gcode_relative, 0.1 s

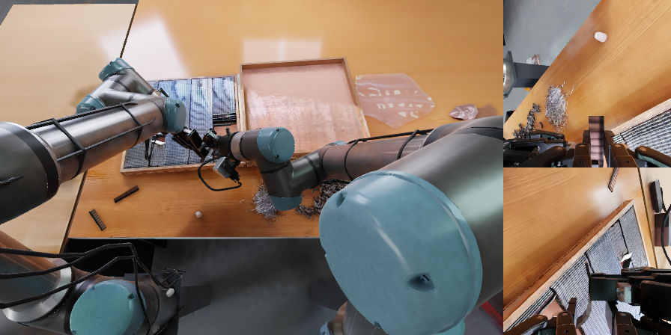R 428 154 101, 38 60 -71, 37 60 71, 34. L 415 179 100, -37 -60 -71, 37 61 -70, 18. Camera 48 24 787, 42 1 -91, -1 -100 -2

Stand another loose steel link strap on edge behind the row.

T1 G91 G1 X0.0 Y0.0 Z0.0 A0.0 B0.0 C0.0 S0.0
T2 G91 G1 X-0.5 Y-0.1 Z-0.2 A0.0 B0.0 C0.0 S0.1
